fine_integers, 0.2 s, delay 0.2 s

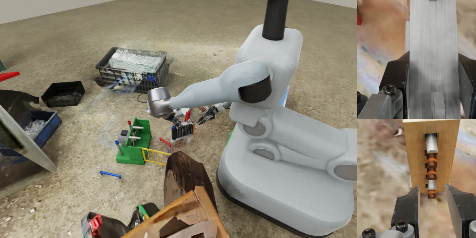R 288 -129 92, 52 64 -57, 78 -63 1, 21. L 373 -28 108, -36 -44 -82, -77 63 0, 29. Camera -36 773 1090, 34 -62 -71, -88 -48 0
28798,-12926,9209,-22378,-10746,-11706,2095,37328,-2814,10841,10978,-23221,3443,2899

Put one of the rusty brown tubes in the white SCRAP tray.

29177,-12619,9041,-22392,-10702,-11685,2034,37335,-2793,10851,10968,-23244,3436,0
